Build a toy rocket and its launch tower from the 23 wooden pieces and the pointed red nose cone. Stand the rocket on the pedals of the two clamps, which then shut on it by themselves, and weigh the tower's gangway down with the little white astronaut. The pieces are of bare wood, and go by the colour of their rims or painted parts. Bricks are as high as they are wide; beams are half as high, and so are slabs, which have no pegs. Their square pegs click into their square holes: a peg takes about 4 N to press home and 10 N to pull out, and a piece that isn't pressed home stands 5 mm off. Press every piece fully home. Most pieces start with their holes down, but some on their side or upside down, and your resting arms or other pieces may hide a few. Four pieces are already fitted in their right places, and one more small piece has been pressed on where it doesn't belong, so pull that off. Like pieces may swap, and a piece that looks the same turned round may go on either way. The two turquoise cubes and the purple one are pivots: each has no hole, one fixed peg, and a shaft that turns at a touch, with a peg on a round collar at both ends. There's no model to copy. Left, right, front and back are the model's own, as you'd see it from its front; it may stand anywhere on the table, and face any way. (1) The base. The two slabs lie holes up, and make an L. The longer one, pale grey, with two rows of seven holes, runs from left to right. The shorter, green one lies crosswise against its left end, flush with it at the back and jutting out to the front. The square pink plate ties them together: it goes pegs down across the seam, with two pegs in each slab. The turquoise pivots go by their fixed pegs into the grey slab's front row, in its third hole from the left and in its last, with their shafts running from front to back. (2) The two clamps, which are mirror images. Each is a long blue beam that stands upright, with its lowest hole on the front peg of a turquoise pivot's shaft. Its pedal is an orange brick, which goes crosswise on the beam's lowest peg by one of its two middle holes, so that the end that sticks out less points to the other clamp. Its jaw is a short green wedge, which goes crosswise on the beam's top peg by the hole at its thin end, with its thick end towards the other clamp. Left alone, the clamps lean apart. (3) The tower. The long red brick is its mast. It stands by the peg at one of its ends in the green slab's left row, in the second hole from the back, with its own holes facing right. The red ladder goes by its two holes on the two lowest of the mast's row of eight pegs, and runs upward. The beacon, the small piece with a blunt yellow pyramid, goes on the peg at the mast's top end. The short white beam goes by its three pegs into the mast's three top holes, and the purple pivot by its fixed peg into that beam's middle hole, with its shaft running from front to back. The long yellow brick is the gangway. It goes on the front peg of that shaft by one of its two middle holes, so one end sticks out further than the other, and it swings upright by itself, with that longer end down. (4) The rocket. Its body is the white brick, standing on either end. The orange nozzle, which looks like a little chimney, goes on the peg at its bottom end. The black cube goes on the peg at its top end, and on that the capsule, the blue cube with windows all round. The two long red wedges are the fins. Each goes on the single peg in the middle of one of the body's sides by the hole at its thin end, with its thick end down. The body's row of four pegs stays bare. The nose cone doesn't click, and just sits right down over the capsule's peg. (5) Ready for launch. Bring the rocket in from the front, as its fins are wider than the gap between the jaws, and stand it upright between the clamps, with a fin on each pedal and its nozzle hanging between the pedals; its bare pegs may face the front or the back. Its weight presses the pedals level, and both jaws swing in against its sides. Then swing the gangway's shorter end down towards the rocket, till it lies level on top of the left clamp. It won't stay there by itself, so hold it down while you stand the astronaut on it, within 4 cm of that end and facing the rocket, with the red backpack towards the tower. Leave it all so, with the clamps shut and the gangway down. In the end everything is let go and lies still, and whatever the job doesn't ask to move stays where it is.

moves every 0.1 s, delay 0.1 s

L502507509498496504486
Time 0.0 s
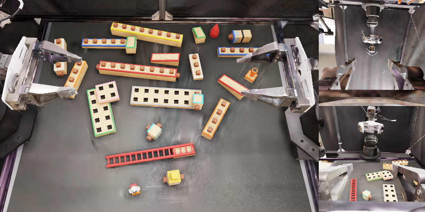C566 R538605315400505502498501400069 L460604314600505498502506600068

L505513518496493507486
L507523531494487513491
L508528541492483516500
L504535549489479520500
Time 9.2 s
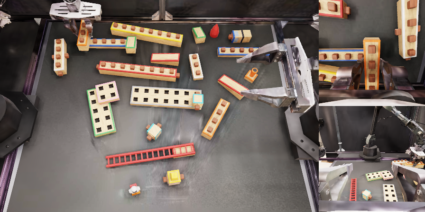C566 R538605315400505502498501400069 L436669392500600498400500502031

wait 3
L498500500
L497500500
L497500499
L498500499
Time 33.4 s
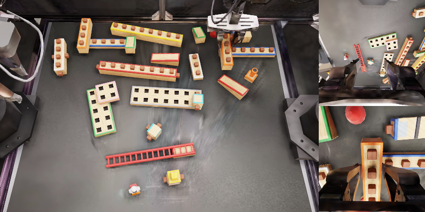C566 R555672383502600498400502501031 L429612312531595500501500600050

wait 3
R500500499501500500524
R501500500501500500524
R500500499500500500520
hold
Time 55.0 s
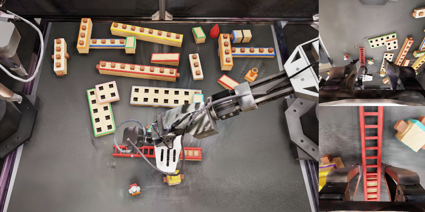C566 R508677294506600500494501400032 L429612312531595500501500600050

R500499501500500500514
hold
hold
hold
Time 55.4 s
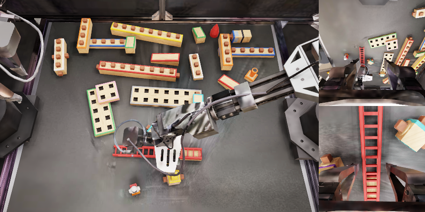C566 R508677294506600500494501400046 L429612312531595500501500600050

hold
R499498501
hold
R500489501
R502480500
R508468499
R513460499500500501500
R517472499
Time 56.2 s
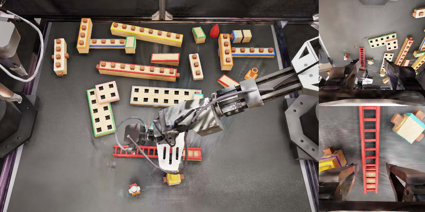C566 R510670294507600500494501400046 L429612312531595500501500600050

R519488498500500499500
R517498497
R513500497
R508498498
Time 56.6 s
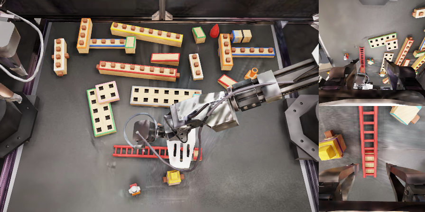C566 R516666294509600501494501400046 L429612312531595500501500600050

R506499497
R506501497
R506503497
R506502498499500500500
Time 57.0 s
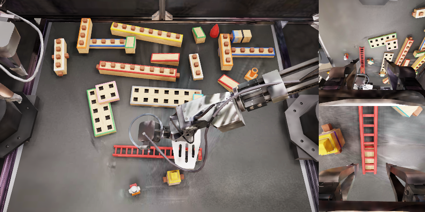C566 R519667294509600501494501400046 L429612312531595500501500600050

R505502498
R503500498
R501499498
R500498499
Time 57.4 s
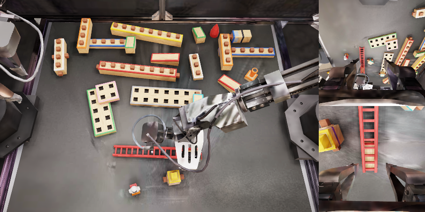C566 R521668294510600500494501400046 L429612312531595500501500600050

R499498499
R500498498
R499498499
R499498499
R500500499
hold
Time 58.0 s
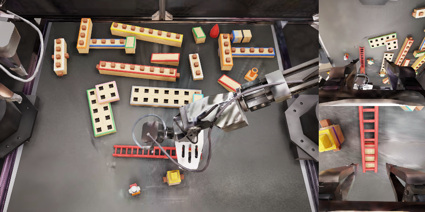C566 R521668294509600500494500400046 L429612312531595500501500600050

R501508498
R501514498
R501517498
R502518499
R503518500
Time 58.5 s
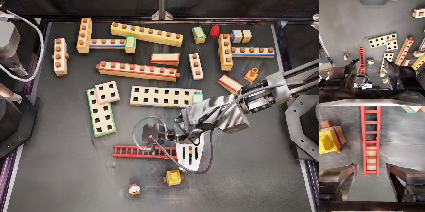C566 R520670293507600499494500400046 L429612312531595500501500600050

R504519500
R504518500501501497500
R504518500
R504518501
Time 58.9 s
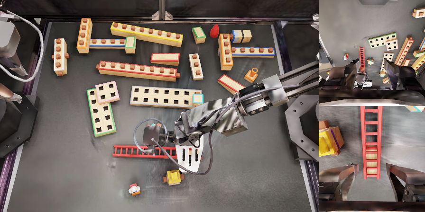C566 R521673293507600499494500400046 L429612312531595500501500600050

R504516501
R504513501
R504511501
R504509501
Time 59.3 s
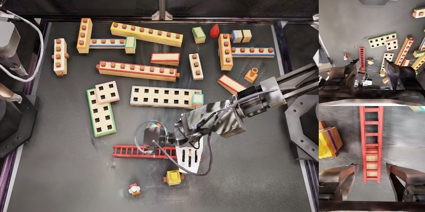C566 R521675293507600499494500400046 L429612312531595500501500600050

R503509501
R503509501
R503506500
R502504501
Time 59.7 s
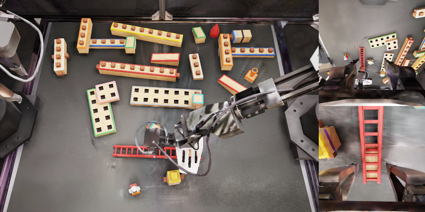C566 R521677293508600500494500400046 L429612312531595500501500600050

hold
hold
hold
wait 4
R499500500500500500460
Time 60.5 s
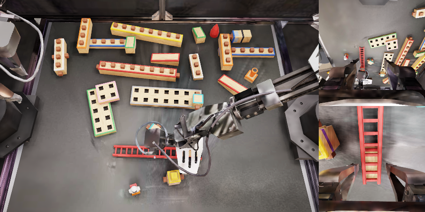C566 R522678293509600500493500400046 L429612312531595500501500600050

R500500500500500500460
R499500501500500500468
R499499500500500501470
R499499500500500500470
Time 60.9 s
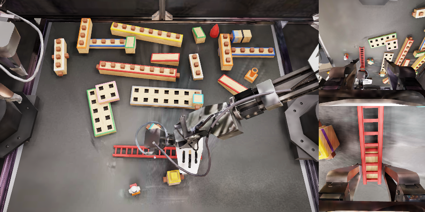C566 R522678293509600500493501400031 L429612312531595500501500600050

R499500500500500500470
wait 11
R497488503
R496478505
R488467517500501502490
R479457531499501504490
R470460551499503505490
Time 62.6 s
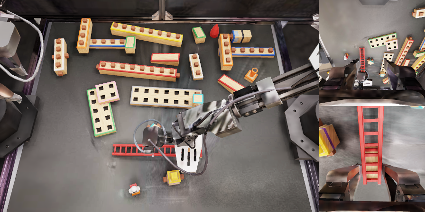C566 R521673295511599501494501400031 L429612312531595500501500600050

R466468564499504505490
R468475572499504505490
R473483575499503504490
R480486577500503504490
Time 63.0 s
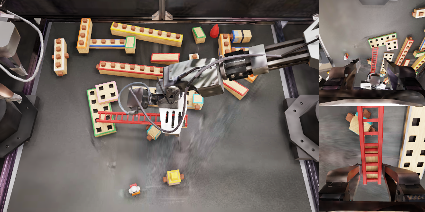C566 R510664316507600499492500400031 L429612312531595500501500600050

R484486578501503504490
R490488574501503503490
R494489569501503503490
R498497558501502503490
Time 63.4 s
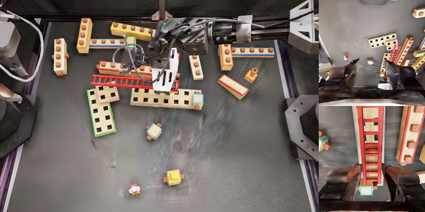C566 R505661342504600500489500401031 L429612312531595500501500600050

R500505548500502503490
R500510533
R498512523
R498505512
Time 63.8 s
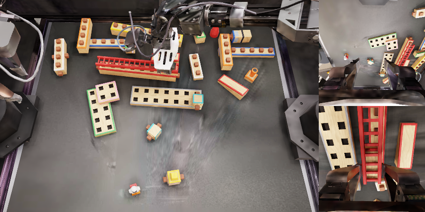C566 R506665357503600500487500401031 L429612312531595500501500600050

R497499506
R498495504
R498495503
R498495503
R498494503
R499495503
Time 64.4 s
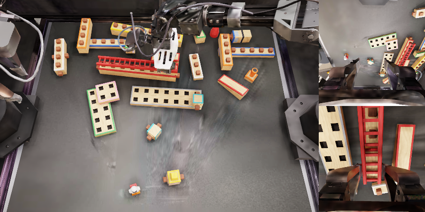C566 R506667359503600500487500401031 L429612312531595500501500600050

R499494503
R499494502
R498495500
R499496500
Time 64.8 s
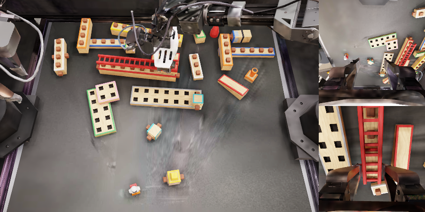C566 R506667359502600499487500401031 L429612312531595500501500600050

R500496500
R500496500
R500497500
hold
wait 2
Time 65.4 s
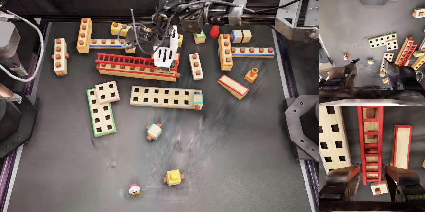C566 R506666360501600500487500401031 L429612312531595500501500600050

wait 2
R500502499
R499501498
R500503498
R499504498
R499505498
R500505498
R501507497
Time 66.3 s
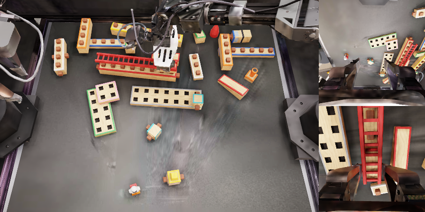C566 R505666360500600500487500401031 L429612312531595500501500600050

R501507498
R502507497
R502507497
R502507497
R501507497
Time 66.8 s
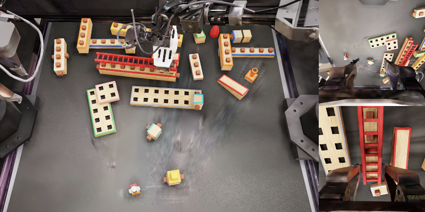C566 R505666360500600500487500401031 L429612312531595500501500600050

R502507497
R502508496
R502509497
R502509497
R502508497
R502509498
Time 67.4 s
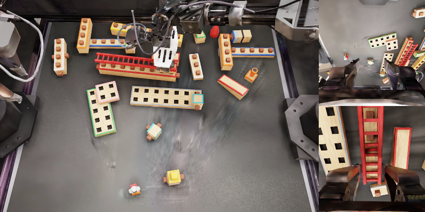C566 R505666360500600500487500401031 L429612312531595500501500600050

R502508499
R502508498
R501508498
R501507498
R500500500
R500500500
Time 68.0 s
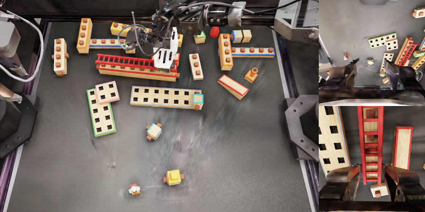C566 R505667360500600500487500401031 L429612312531595500501500600050

hold
hold
hold
R499498501
R499495500
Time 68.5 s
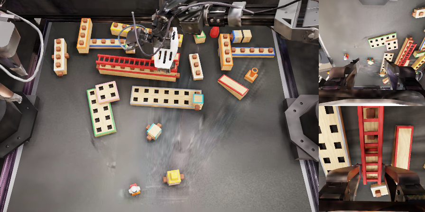C566 R506667359501600500487500401031 L429612312531595500501500600050

R499492500
R497489500
R496490501
R495491502
